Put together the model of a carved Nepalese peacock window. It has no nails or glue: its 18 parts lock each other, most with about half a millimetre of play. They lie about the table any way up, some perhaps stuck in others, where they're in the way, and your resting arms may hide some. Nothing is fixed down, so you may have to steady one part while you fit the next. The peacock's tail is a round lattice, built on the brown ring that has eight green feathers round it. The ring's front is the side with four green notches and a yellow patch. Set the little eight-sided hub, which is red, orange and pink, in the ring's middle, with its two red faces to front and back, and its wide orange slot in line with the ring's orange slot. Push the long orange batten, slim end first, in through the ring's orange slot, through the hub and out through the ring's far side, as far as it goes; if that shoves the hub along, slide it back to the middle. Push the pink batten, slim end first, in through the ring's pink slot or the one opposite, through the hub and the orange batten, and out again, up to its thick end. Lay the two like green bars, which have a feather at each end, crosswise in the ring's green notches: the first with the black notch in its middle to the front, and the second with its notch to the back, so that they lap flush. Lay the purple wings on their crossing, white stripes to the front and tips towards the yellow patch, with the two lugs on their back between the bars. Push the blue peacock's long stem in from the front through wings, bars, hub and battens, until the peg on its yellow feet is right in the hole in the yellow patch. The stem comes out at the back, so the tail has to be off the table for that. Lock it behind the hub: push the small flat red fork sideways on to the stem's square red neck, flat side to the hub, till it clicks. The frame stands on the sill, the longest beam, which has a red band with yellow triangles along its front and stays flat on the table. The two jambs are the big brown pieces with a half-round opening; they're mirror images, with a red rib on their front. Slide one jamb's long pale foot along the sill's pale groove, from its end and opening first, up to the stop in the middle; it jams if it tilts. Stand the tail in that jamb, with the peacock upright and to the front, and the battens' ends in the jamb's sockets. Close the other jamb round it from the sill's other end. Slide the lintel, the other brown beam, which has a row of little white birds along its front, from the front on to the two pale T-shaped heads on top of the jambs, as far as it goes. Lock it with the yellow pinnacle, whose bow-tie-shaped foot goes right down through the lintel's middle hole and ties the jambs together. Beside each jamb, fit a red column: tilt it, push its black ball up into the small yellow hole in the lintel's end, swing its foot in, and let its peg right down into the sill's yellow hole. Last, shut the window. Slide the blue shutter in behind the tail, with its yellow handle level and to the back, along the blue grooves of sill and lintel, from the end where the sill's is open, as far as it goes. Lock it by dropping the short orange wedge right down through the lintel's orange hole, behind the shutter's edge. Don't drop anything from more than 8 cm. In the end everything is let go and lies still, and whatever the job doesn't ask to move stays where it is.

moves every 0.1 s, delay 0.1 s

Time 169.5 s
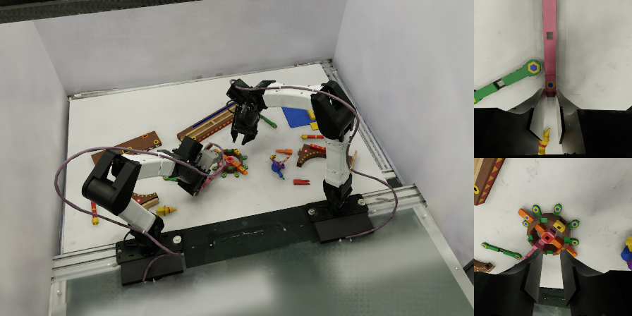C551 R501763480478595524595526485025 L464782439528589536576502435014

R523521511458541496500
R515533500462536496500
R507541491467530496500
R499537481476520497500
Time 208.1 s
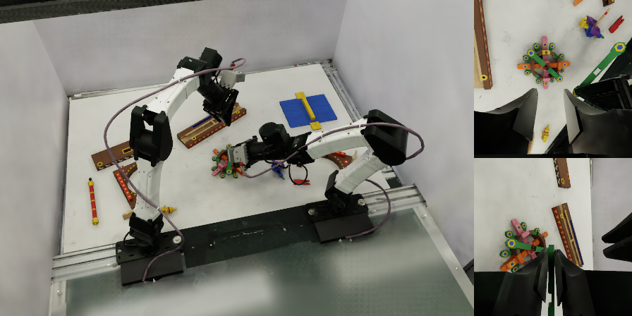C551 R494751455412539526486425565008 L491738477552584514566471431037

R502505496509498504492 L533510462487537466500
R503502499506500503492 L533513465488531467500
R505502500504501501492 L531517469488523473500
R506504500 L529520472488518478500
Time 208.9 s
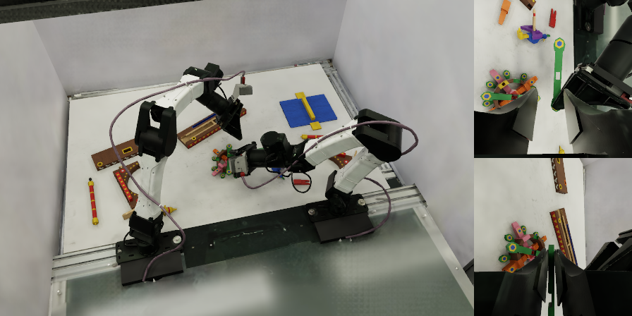C551 R494754454410534527487419558008 L506743466579557478514448415037

R502501500 L522517484492503495500
R500498500 L515514487491502496500
R500497500 L510509489491501497500
R500498500 L508509488491501497500
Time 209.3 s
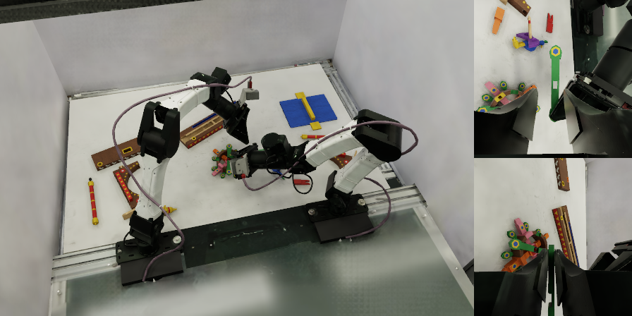C551 R494755454411535528486419557008 L509745465579556477512449415037

R500498500 L507509487491502498500
L507509487491502498500
L506508487491502498500
L505508489493502499500
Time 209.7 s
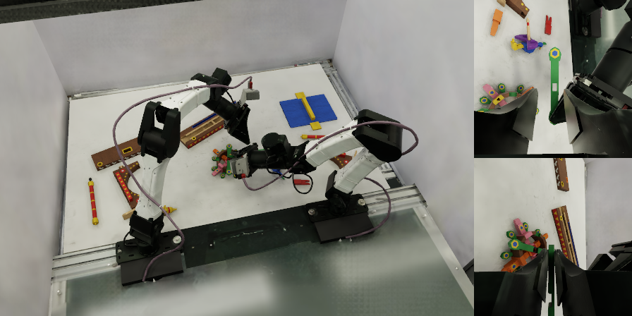C551 R494754454410535528487419557008 L510746464580554475510446416037

L502505494495501499500
L500501497
L500499497
L499499497
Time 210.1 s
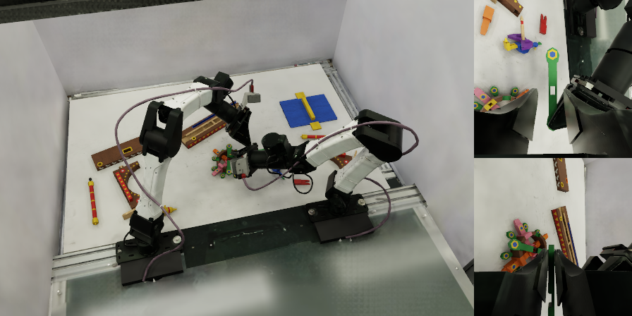C551 R494754454410534528487419557008 L511748463581552472509443419037

L499499497
L499499498
L499499498
L499499498
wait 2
L504503496
L508506493499501501500
L509507493
L511505493
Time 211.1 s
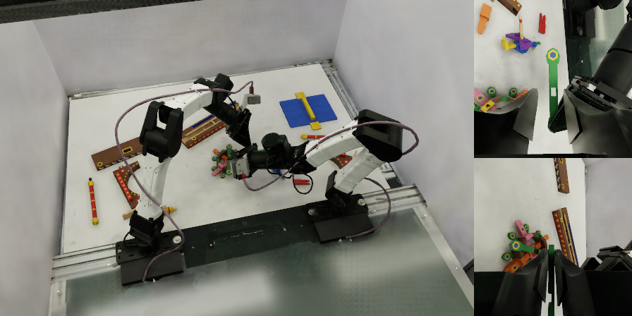C551 R494754453410534526486419557008 L512749462581551471509441419037

R501500502 L511506493
R501500503 L511506493
R501499503 L509504494
R501499504 L509504494
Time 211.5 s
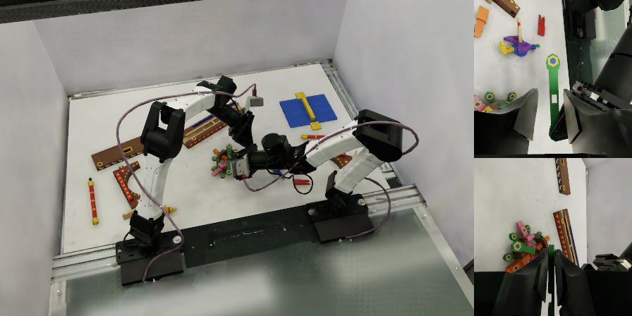C551 R494754452410535525485420557008 L514751461581551471508442419036

R501499504 L509504493
R501499503 L510506493
R501499503 L509505492
R500498503 L507504492500500503464
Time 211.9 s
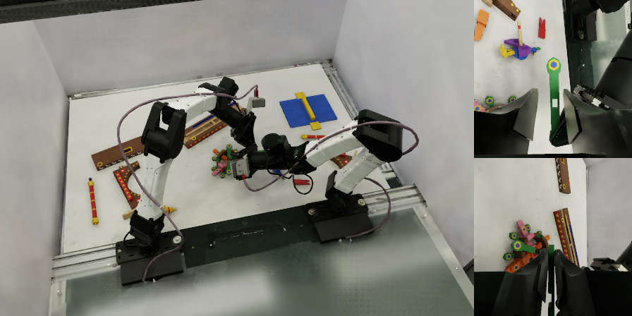C551 R494754453410535526485420558008 L516752461581551472508442419036

R500498502 L506503492500501503464
R499498501 L504502495500501503477
R498496500 L503499499502500502488
R498496500 L503499499502500502488
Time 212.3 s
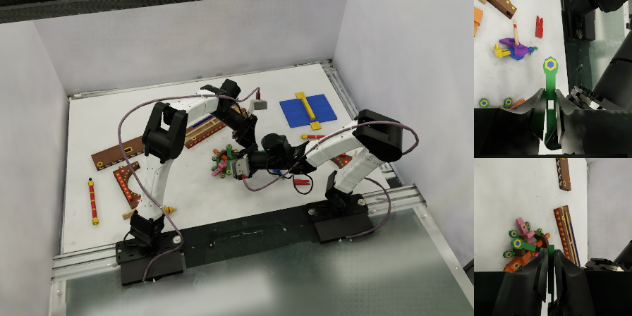C551 R495755453411536527486420558008 L517753459581551470508440420013

R498496500 L503499499502500502488
R498496500 L502499499
R498496500 L502499499
R498496500 L502499499
R498496500 L502499499
R498496500 L502498499
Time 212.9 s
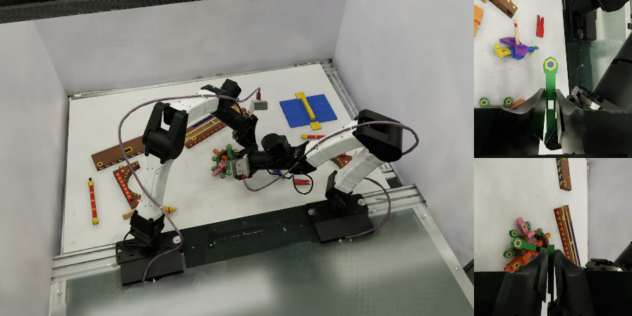C551 R495755453411536527485420558008 L517753459580552471509441420013

R498496500 L502498499
R498495500 L502498499
R498496500 L502497499
R498496500 L502497499
R498495500 L502497499
R498496500 L502497499
R498496500 L502497499
R498496500 L502497499
R498496500501499502514 L502497499
R498496500501499502513 L502497499
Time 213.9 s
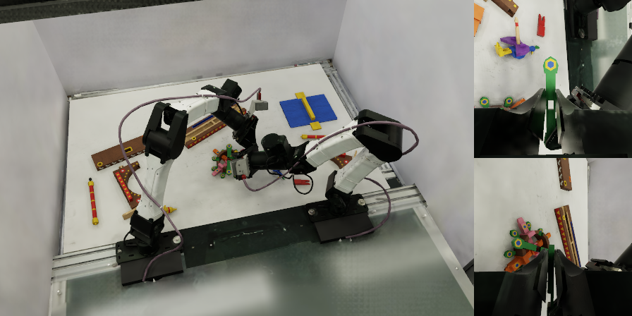C551 R495755453411536527485420558008 L517753459580553471510441420013

R498496500501499502512 L502497499
R501499502 L500496497
R503503503500503498500 L499496497
R503504504500503498500 L499496498
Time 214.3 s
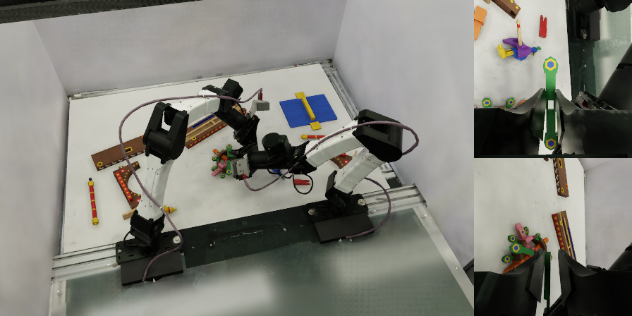C551 R493753452409533525486419557019 L518753460580554472510442419013

R503503504500503498500 L499496498
R510501501500503498500 L499496498
R517499499500503498500 L499496498
R517500499499503498500 L499496498
R520502499499503497500 L496500498
R520507499499503495500 L494505500
R521510498498503494500 L493508501498499502490
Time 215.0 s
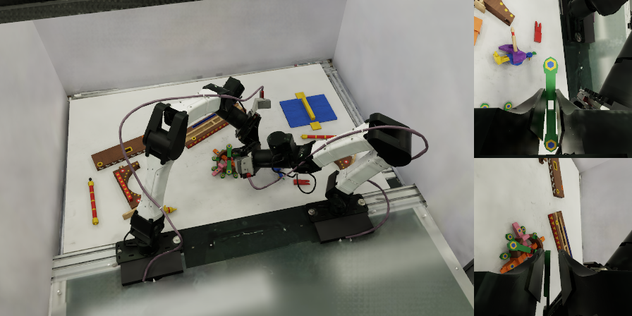C551 R496749451408530525488418556019 L519750459581551471507442418013

R521513498498503493500 L493509502499499502490
R519516498498503492500 L493509503499498502490
R519523498497503490500 L494508503
R519526498497503489500 L494508503
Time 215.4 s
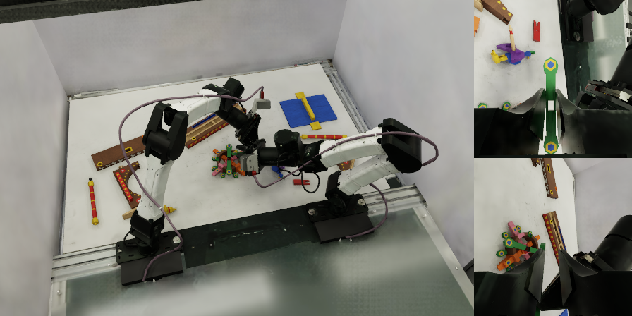C551 R499745451407527525491417555019 L519751458581551470507442419014

R520526498497503489500 L495505504
R518526499497503490500 L497503503
R516528500497503489500 L499502503
R513530500496503489500 L500501502
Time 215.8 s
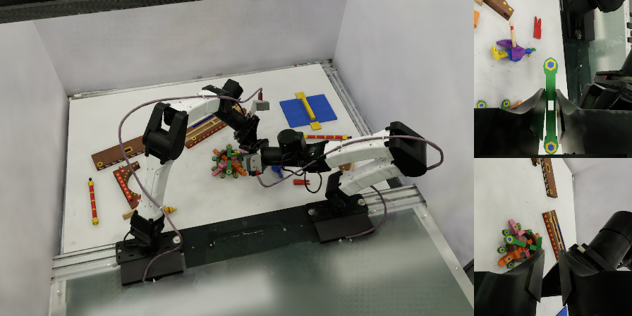C551 R501743450407526525492417555019 L518752458580552470508441420014

R512530500496503489500 L500501502
R512530500496503489500
R512530500496503489500
R511529500497503489500
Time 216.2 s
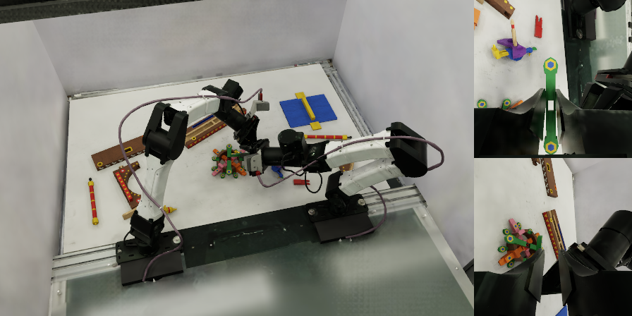C551 R502744450407527526491417555019 L518753458580552470509441420014

R510527500497503490500 L501498501
R509523500497502491500 L502497501
R506517499497501493500 L502497500
R503512498498500496500 L502496499
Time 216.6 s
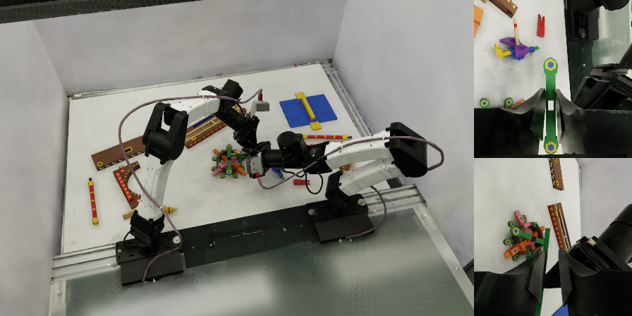C551 R504749451410533528488418556019 L518753459579553471509442419014

R500505497 L502496499
R498501497 L502496499
R496498497 L502496499
R496496496 L502497500
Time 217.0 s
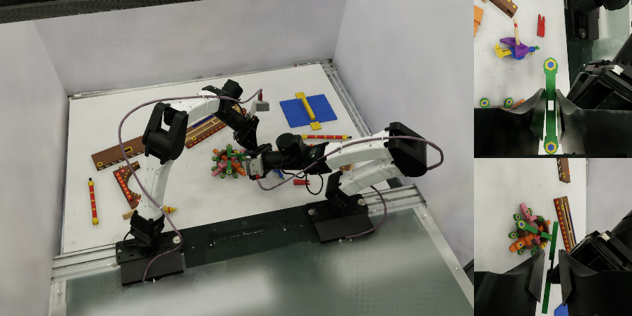C551 R505752451412537529486420558019 L517753459579553471510442419014

R496496496 L501497500
R496495496500498502500 L501497500
R496495496500498502500 L501497500
R496495497500498502500 L502497499
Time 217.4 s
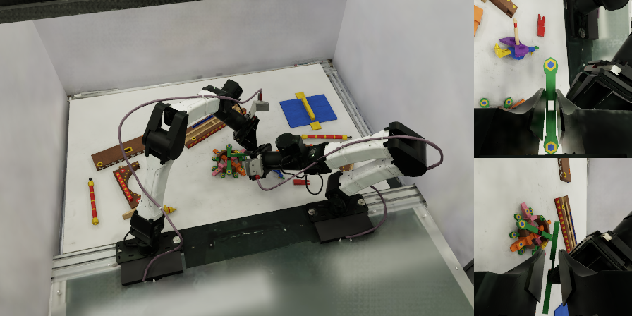C551 R505752451412537529485420558019 L517753458580553471509441419014

R497495498 L502498501
R497495498 L501498501
R497495498 L501499502
R497495499 L501499502
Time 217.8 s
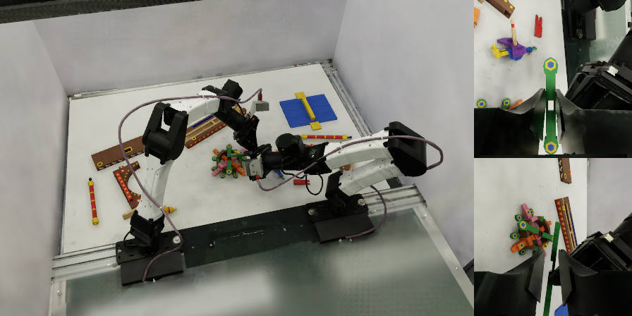C551 R505752451412537529485420558019 L518753458580552470509441420014

R497495499 L501499502
R497495499 L501500503
R498496499 L500500503
R498496499 L500500503
R498496500 L500500502
R498496500
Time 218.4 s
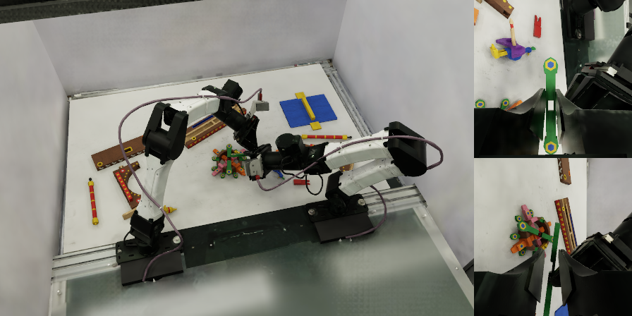C551 R505752450411537528485420558019 L518752458580552470508440420014

R499497500
R499498500 L500501502
R499497500 L500501502
R499497500 L500501502
R499498500 L500501502
R499498500 L500501502
R499498500 L500501502
R499498500 L500501502
R499498500
R499498500
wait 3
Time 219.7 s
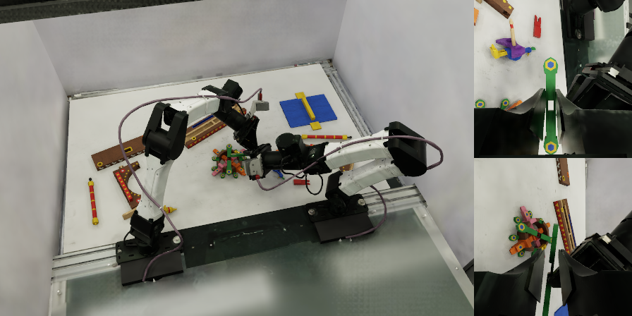C551 R505751450411536528486420558019 L518752458580552470508440420014

hold
hold
hold
L494506506508501500490
L489511511514501499490
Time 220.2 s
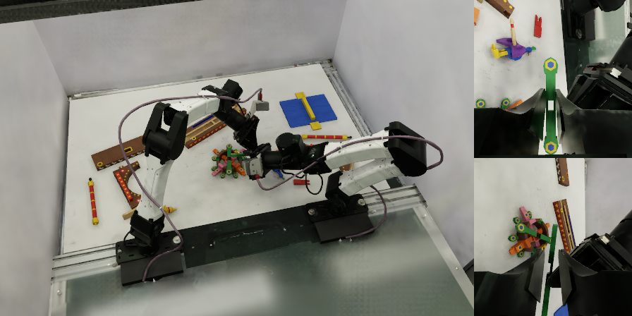C551 R504751450411536528486420558019 L518752458580552470509441420014

R501490501499500500500 L478518517525503498490
R501479503498501501500 L468522521532503498490
R508458506498501502500 L458522528542504498490
R517448508497502501500 L455521534549505498490
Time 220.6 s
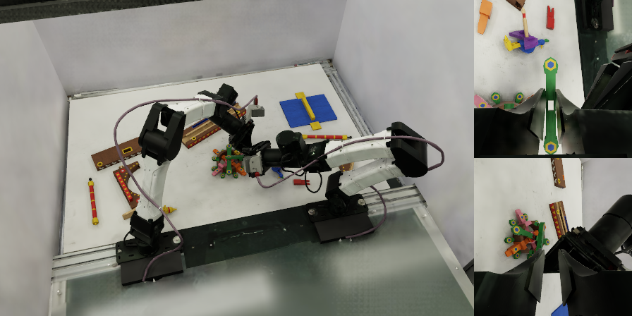C551 R504745451410533528489419557019 L512759461579557478507455411014

R534448508495502497530 L462525532545506499490
R547455505493500493530 L471530528538506501490
R557478508484503489522 L484529522527505501490
R561499510475506486500 L492527514517503501490
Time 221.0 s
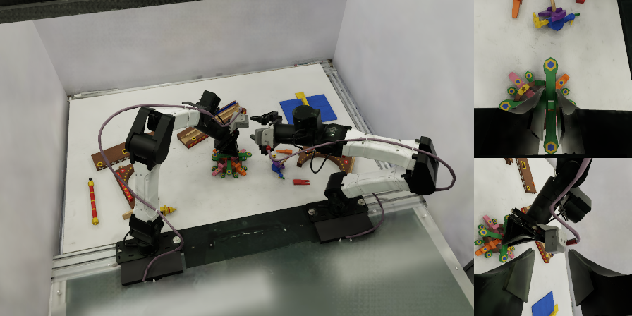C551 R512718456408522533501417556048 L501767467579561496503489401014

R538528523462510488500 L496517509511502500490
R514548532451513493500 L497511506507501499490
R488565541448514499500 L496511502503500500490
R476569547449515504500 L495511499
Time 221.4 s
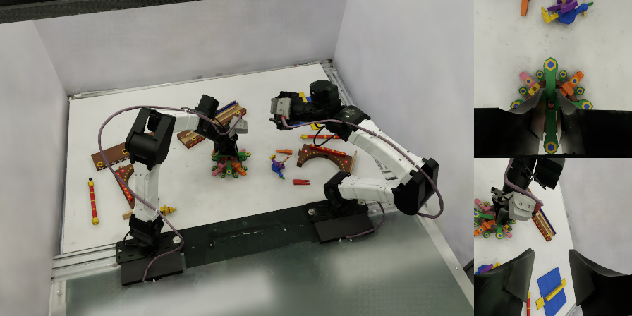C551 R523719471417538540510439579049 L501770471579561501501501400014

R472561547458516509500 L494511498
R471551549467516513500 L494511497
R473545546476515514500 L494510497
R475549543479513513500 L496507499
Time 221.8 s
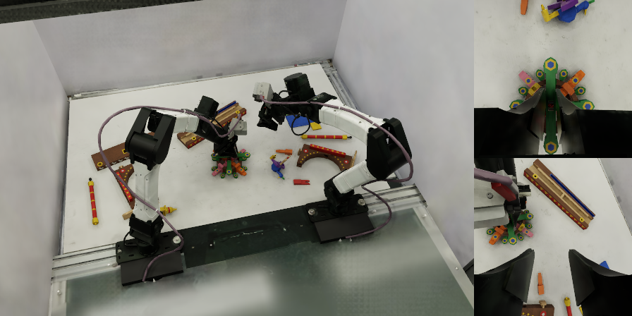C551 R516738484421550536524471593049 L500771470579561502501502400014

R481554536482511511500 L498504500
R487559530484509509500 L499503500
R494558521486507507500 L500502500
R499558514488506506500
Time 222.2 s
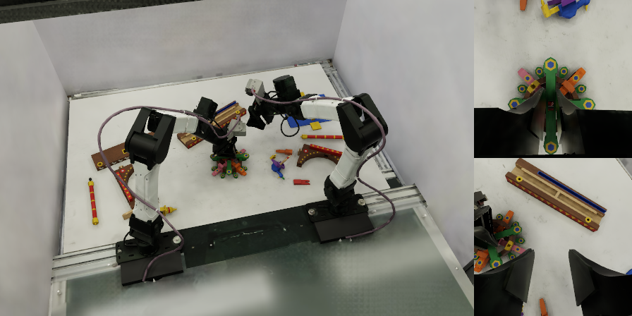C551 R510754497421550537536489593049 L499772470579561502501502400014

R502548506490504504500
R504539502492503503500
R505526497494501502500
R506518494495500502500
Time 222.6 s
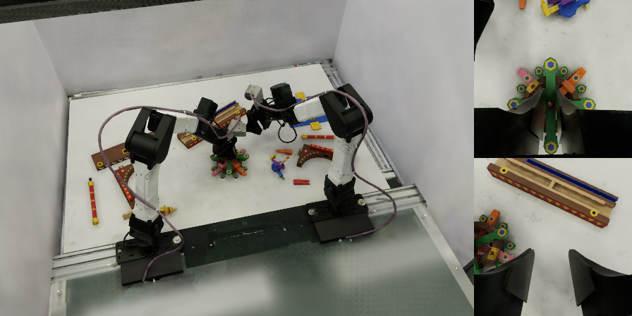C551 R509766502421550537541497591049 L499773470579561502501501400014

R507516491495500500500
R507517489494500499500
R508519488493500499500
R508519487493500498500
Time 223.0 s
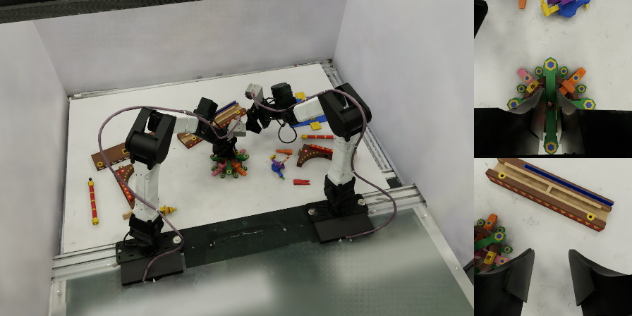C551 R508766503420547538541496591049 L499773470579561502501501400014

R508518489494500498500
R505512493496500499500
R503506496
R501502498
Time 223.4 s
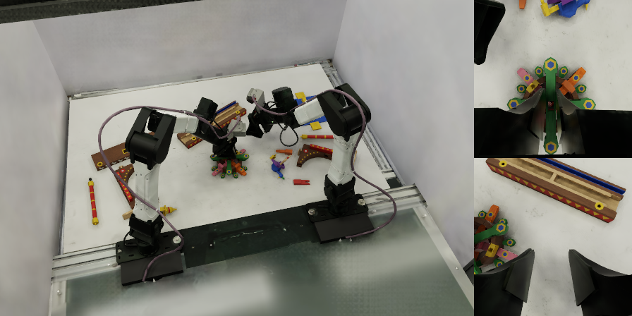C551 R510770501421550535541500591049 L499773470579561502501501400014

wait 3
L499502500
L498505500
L498505500
L499505500
L499504499
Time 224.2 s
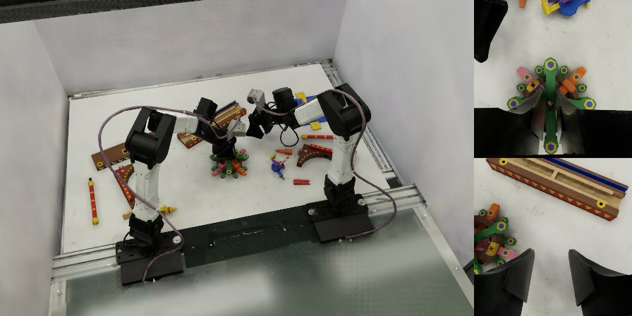C551 R510770500421550535541501591049 L499773471579562502502501400014

L500503499
L500502499
L500502499
L500502499
hold
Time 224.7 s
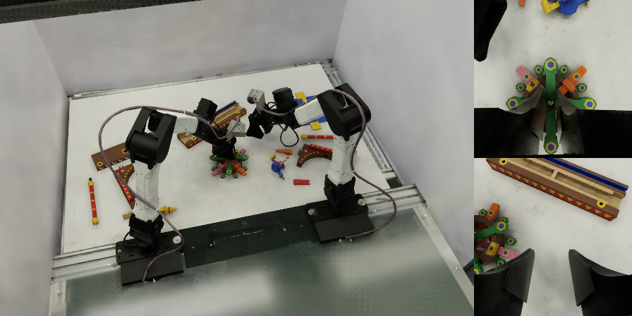C551 R510770500421550535541501591049 L499774470579562502502501400014

hold
hold
hold
hold
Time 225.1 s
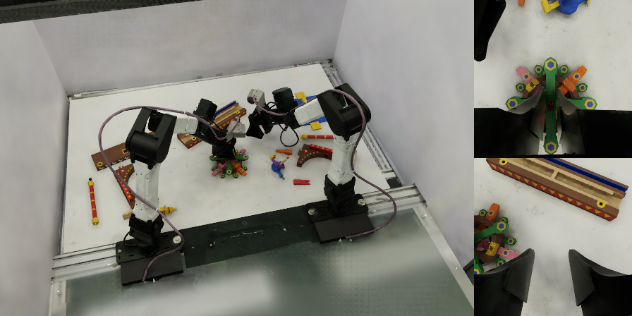C551 R510770500421550535541501591049 L499774470579562502501501400014

hold
L500497500
L500494500
L500497500
L500500500
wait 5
L500502500
L500504500
L501507500
L501508500
L501506499
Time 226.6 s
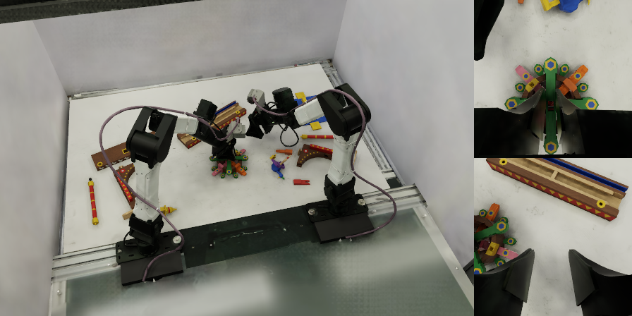C551 R510770500421550535541501591049 L499775471579562502501501400014

L500504499
hold
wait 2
L500501499500500500518
L500501499500500500518
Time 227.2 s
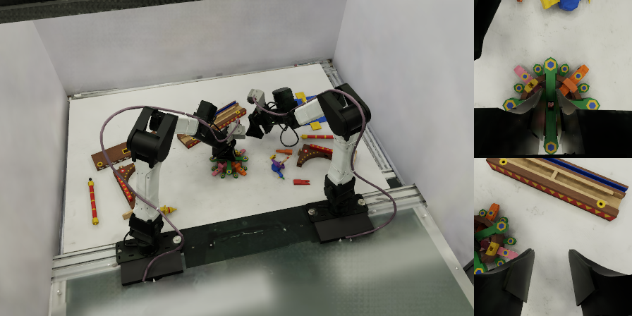C551 R510770500421550535541501591049 L499776471579562502501501400014

L500501499500500500517
hold
hold
hold
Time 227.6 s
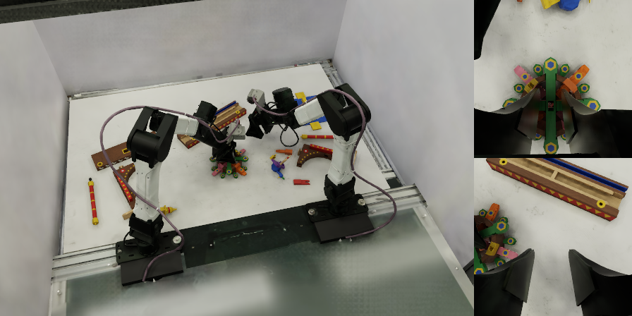C551 R510770500421550535541501591049 L499776471579561502501501400031

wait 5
R506502498501497495500 L494490499
R511503495502495489500 L488480499
R523503487504488480500 L490465498500499495520
R533500482505483473500 L492450499500498490520
R541492476506476468500 L501445500501498487514
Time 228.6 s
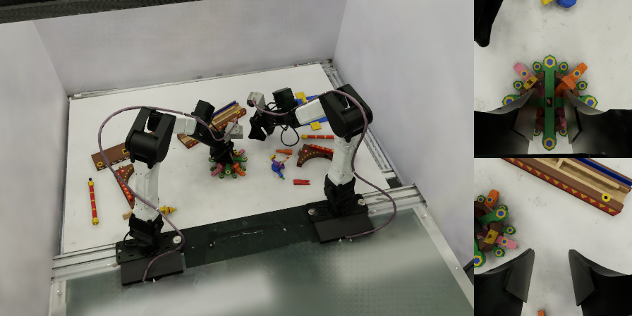C551 R513771497424557531535496594049 L496774470579561502502500400043

R548487471506472466500 L509447498500499485500
R555486460503468465500 L510463495499500488500
R561487450499465465500 L508475496498500491500
R563486439495461467482 L506482499500500494500
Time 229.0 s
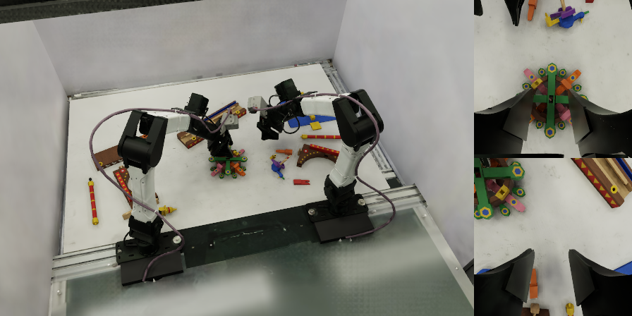C551 R525765489437576518503479598049 L497764470585553503504500400050

R564483431492458468482 L504484500501500495500
R554496433490461474487 L504484501502500496500
R543509438488465478500 L504485501502500496500
R528520455489476485500 L503486501502500496500
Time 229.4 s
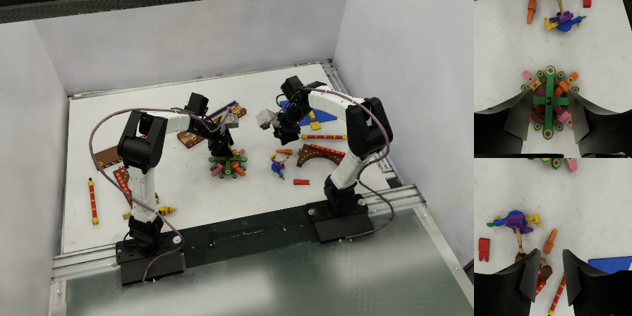C551 R539761474454589498466484593032 L497762470585552503505499400050

R516527468490485489500 L502489501502500497500
R511522476492491492500 L501495500
R508515483493495494500
R506509489494497495500 L499503500
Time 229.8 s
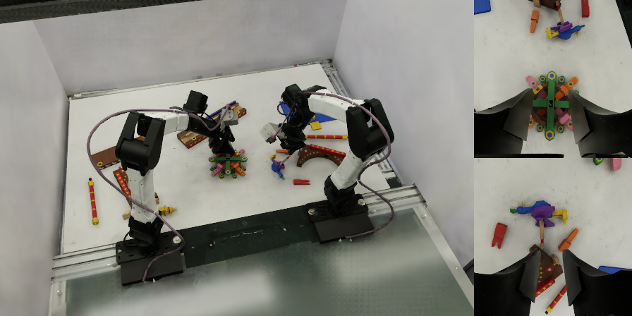C551 R542766469460591491455489588032 L498759470587549504504501400050

R506508490494498496500 L499502500
R506508490494498496500 L499502501
R506508490494498496500
R505507491494498496500
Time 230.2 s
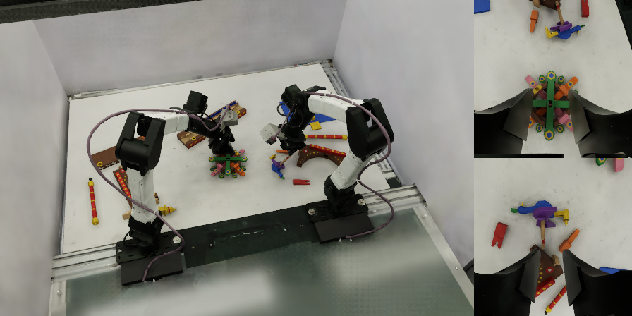C551 R542766469461591490454490588032 L498759470587549504504500400050

R505506491495499497500
R504503492496499498500
R503500495
R501499497
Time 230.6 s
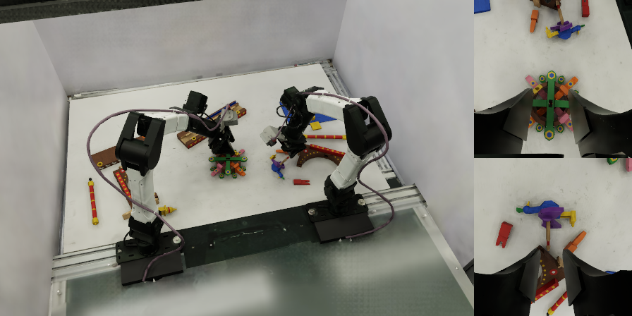C551 R543768467463592486453494588032 L498759470587549504504500400050

hold
hold
hold
R499499501
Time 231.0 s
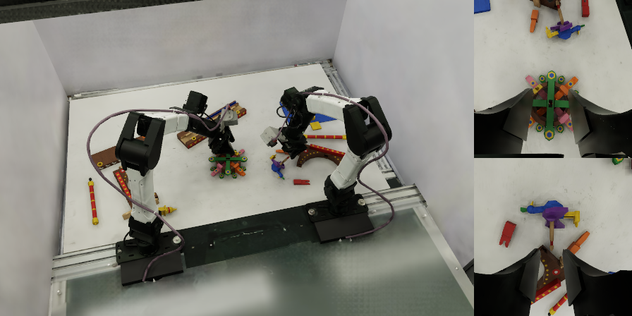C551 R543768466464592485452496588032 L498759470587549504504500400050

R499499501
R499499501
R499499501
hold
R499499501
R499499501
R497507500
R495514499500501500500
R495515499
R494518500
R495517502
R495517502
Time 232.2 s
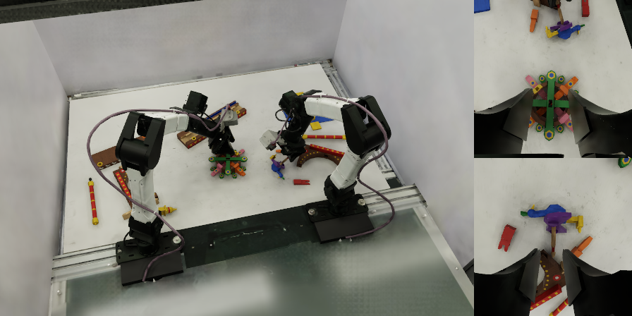C551 R542771466464592484451496587032 L498759470587549504504500400050

R495516502
R495512502
R496511502
R496511502
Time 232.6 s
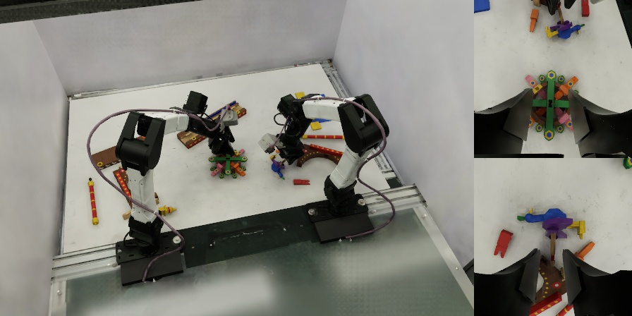C551 R542775466464592484451496587032 L498760470587549504504500400050

R496512501
R496513501
R497510501
R498507501
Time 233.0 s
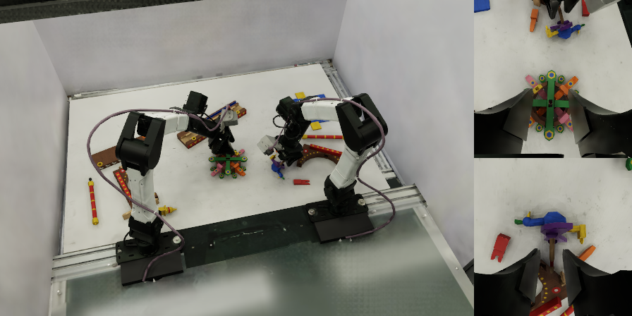C551 R541777465464592484451496587032 L498760470587549504505500400050

R499505501
R499504501
R499504500
R499504500
